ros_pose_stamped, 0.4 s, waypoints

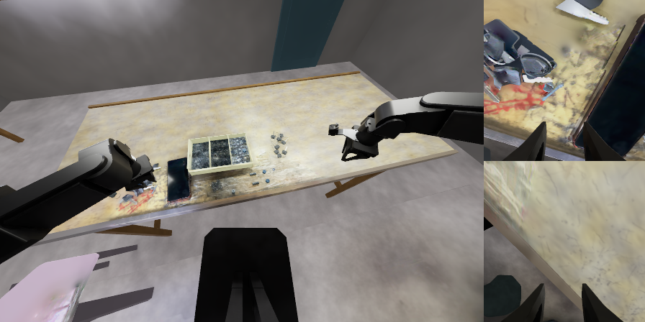R 481 -340 94, 0 0 -100, 91 -41 -1, 31. L 390 341 65, 0 0 -100, 59 -81 0, 31. Base. Camera 220 27 497, 51 0 -86, 0 -100 0
right_pose: {position: {x: 0.4810, y: -0.3401, z: 0.0940}, orientation: {x: -0.839, y: -0.544, z: 0.001, w: 0.003}}
right_gripper: {position: 0.0312}
left_pose: {position: {x: 0.3897, y: 0.3412, z: 0.0646}, orientation: {x: 0.951, y: 0.308, z: 0.002, w: 0.000}}
left_gripper: {position: 0.0305}
base: {forward: 0.0000, left: 0.0000, turn_left: 0.000}

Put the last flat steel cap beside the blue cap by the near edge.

right_pose: {position: {x: 0.4814, y: -0.3397, z: 0.0940}, orientation: {x: -0.839, y: -0.544, z: 0.001, w: 0.003}}
right_gripper: {position: 0.0322}
left_pose: {position: {x: 0.3908, y: 0.3552, z: 0.0483}, orientation: {x: 0.948, y: 0.317, z: 0.006, w: -0.006}}
left_gripper: {position: 0.0319}
base: {forward: 0.0000, left: 0.0000, turn_left: 0.001}
